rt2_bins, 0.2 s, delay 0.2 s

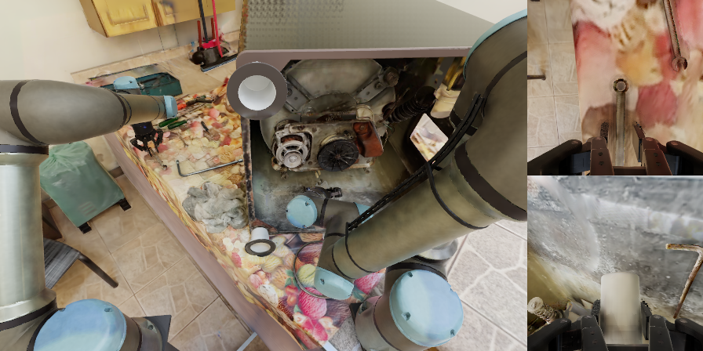R 421 -257 57, 67 -45 -59, 19 87 -46, 42. L 743 424 22, 0 0 -100, 58 -82 0, 29. Camera -121 2 717, 70 -5 -72, -8 -100 0

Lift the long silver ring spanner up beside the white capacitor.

0 99 136 135 136 119 104 250 128 128 128 128 128 128 172
